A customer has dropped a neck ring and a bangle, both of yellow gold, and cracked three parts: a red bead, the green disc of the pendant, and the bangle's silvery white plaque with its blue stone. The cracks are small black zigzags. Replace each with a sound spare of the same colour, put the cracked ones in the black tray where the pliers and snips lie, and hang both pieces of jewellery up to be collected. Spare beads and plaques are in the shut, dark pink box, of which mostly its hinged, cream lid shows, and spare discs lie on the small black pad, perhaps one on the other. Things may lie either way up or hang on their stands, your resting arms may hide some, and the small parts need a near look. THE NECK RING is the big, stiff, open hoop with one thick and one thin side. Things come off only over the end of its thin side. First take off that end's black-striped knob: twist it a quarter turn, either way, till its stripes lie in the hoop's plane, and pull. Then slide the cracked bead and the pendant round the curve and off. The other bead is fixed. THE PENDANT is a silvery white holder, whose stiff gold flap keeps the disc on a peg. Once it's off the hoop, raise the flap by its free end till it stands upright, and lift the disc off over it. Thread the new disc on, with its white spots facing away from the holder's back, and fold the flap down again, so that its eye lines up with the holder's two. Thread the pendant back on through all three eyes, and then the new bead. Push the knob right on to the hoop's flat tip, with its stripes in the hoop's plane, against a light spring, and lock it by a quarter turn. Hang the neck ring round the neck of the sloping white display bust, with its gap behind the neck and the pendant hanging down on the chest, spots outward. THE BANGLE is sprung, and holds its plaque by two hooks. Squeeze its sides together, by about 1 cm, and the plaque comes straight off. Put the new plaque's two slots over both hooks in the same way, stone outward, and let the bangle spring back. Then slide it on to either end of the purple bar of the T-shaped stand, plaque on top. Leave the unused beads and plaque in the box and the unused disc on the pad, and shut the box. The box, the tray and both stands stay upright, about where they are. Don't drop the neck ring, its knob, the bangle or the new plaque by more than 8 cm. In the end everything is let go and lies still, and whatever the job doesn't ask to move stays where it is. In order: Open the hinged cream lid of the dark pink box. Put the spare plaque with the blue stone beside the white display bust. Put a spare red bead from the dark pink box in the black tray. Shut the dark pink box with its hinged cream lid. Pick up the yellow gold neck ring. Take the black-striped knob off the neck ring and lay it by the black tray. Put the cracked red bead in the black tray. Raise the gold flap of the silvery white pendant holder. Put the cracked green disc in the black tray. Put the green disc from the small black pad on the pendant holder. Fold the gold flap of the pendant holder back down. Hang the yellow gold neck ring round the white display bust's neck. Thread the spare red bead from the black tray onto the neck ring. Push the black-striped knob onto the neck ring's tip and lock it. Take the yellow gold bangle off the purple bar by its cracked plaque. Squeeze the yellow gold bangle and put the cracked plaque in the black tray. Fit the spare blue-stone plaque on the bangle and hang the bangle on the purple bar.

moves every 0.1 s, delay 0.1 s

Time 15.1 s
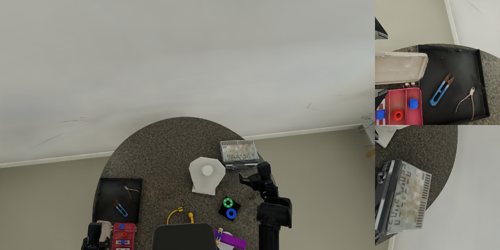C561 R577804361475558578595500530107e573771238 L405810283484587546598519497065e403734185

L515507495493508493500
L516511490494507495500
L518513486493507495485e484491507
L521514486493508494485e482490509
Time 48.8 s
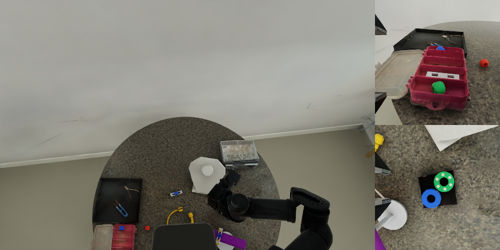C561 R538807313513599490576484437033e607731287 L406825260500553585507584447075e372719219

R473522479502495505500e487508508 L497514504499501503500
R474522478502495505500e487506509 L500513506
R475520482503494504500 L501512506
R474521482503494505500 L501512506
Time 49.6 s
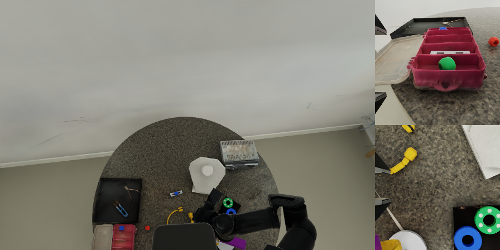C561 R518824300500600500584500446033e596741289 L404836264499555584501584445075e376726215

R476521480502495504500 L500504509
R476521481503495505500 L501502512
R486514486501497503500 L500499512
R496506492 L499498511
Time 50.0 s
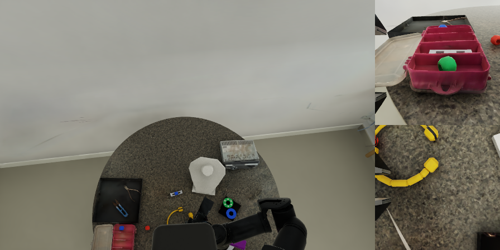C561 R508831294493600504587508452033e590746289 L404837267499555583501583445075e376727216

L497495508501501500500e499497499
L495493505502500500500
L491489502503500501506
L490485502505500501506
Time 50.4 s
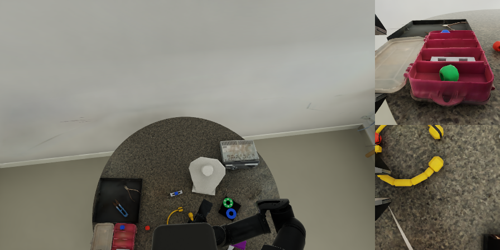C561 R508832293493600504588508452033e589747288 L403835270499553585501585447076e376726216

L489479503507500500513
L490476503509500500510
L492470503510501500513
L494466503510500500509
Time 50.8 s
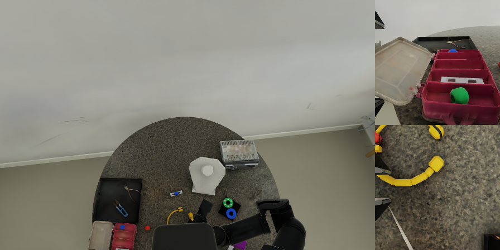C561 R508832293493600504587508452033e589747288 L398826271499543590500590457089e373722218

L502465502507500500506
L509466500504501500500
L520470500
L526477501
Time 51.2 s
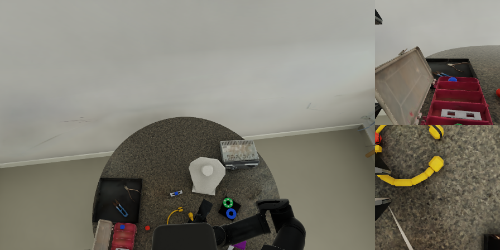C561 R508832293493600504587508452033e589747288 L400812272499534594500594466096e370716222

L524483501
L521490500
L520496500
L518499500
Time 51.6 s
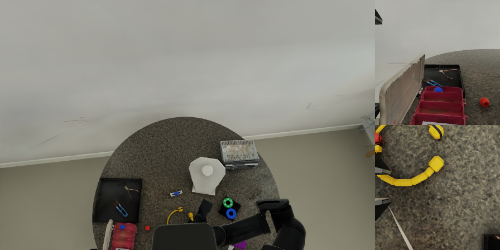C561 R508832293493600504587508452033e589747288 L409807272500534594500594466096e370715222

L514499501
L511499500
L509498500
L508499500
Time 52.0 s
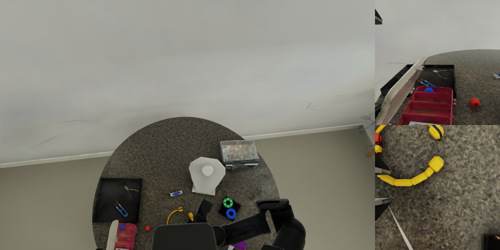C561 R508832293493600504587508452033e589747288 L414806272499534594500594466096e372718218

L508499501e504505491
L508499500
L506499500
L505500500
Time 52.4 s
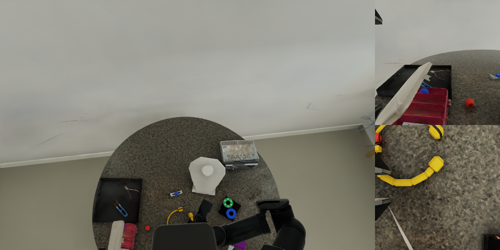C561 R508832293493600504587508452033e589747288 L417806273500534594500594466096e373719216

L503500500
hold
hold
hold
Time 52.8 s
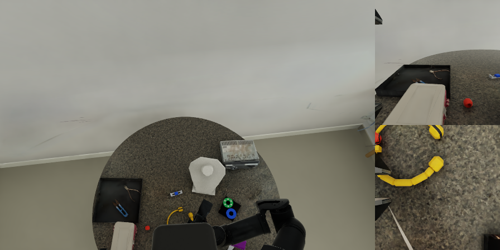C561 R508832293493600504587508452033e589747288 L418806273499534594500594466096e373719215

L497506504493500500491
L493513507485501501491
L492512512483502501483
L492512513483502500487
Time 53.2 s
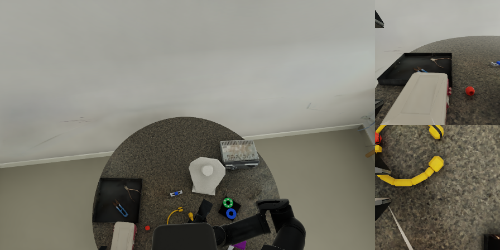C561 R508832293493600504587508452033e589747288 L416810273499548588500588452088e371717220

L492512514484502500482
L492512514484502501488
L492512514484502501483
L492511515484502500488
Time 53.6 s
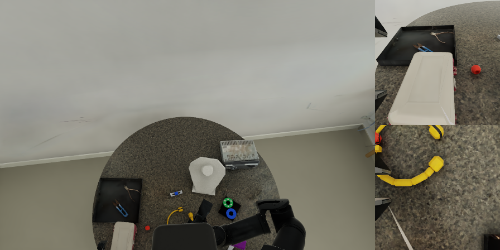C561 R508832293493600504587508452033e589747288 L413817276500570572498572430068e368711232

L492511515484502500483
L492511516484502501488
L492514515484502501483
L491516516484501500488
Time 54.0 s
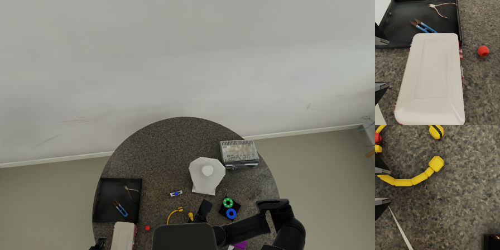C561 R508832293493600504587508452033e589747288 L410823280502586551496551414049e367707240

L492519513488501500489
L495520512492500501494
L498526504493499501500
L501529504496498500500
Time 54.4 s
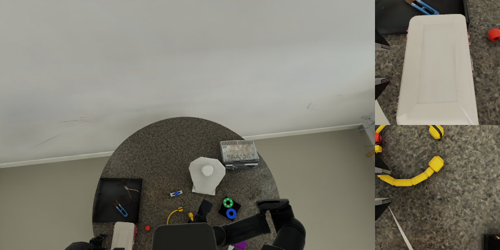C561 R508832293493600504587508452033e589747288 L408831283501594534494534406037e368713235

L506520501498497500500
L510508501499497499500
L512501501500498499500
L512500500500498500500
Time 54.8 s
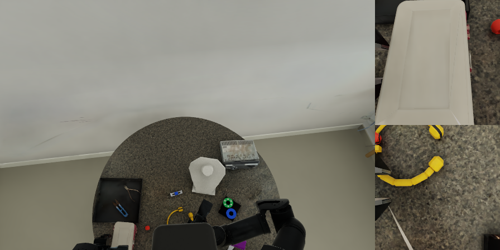C561 R508832293493600504587508452033e589747288 L410838283501595531497531405037e372724226

L513500498500497500500
L513500499500497499500
L507492499
L500483500
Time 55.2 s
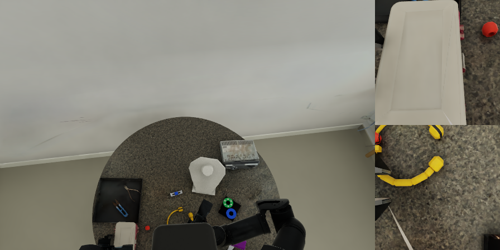C561 R508832293493600504587508452033e589747288 L414837283500595531500531405037e373726224

L497472501
L498466500
L500477500
L501492500e499495500
